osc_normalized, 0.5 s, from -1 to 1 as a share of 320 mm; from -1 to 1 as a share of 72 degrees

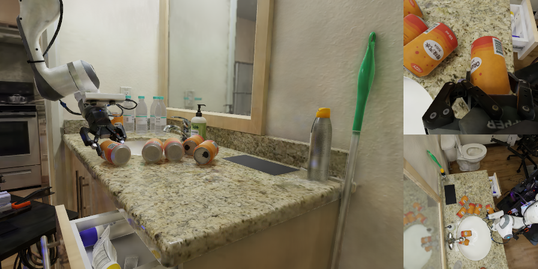R 320 -275 33, -29 -67 -68, -91 41 -1, 65. Camera -294 -838 211, 92 38 -15, 38 -92 3

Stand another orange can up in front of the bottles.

[-0.002, 0.001, 0.096, 0.012, -0.019, -0.004, 0.39]
